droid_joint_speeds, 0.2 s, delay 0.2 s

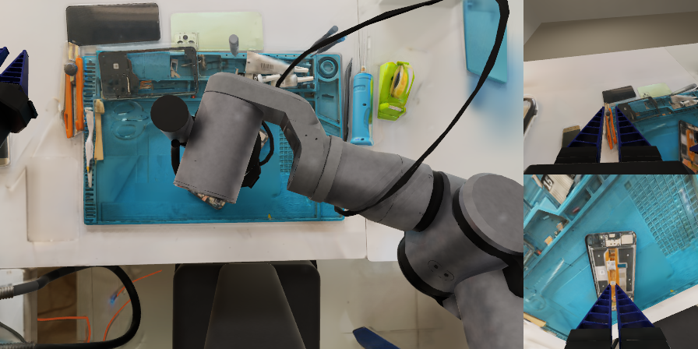R joints -66 -15 64 -78 -58 86 19, 312 36 21, 0 0 -100, -59 -80 0, 9. L joints 2 52 3 -134 31 59 61, 438 293 201, 81 -12 -57, -14 -99 0, 22. Camera 290 12 699, 0 -6 -100, 1 -100 6

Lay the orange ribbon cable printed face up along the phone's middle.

[-0.01, 0.00, 0.01, 0.01, -0.01, 0.00, 0.01, 0.79, 0.00, 0.00, 0.00, 0.00, 0.00, 0.00, 0.00, 0.77]
